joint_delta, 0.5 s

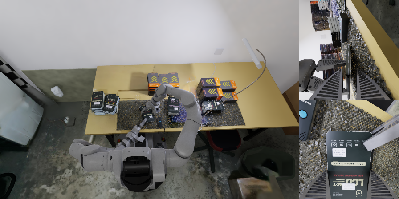R joints 10 -29 -125 -73 -43 47 10, 525 -66 34, 3 31 -95, -32 90 29, 95. L joints 49 45 113 -114 44 56 22, 437 -46 34, 80 -55 -25, -10 28 -95, 32. Camera -170 -43 1379, 53 -3 -85, -5 -100 1

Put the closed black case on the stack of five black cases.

R500500500500500500500489 L498500499498496497500468
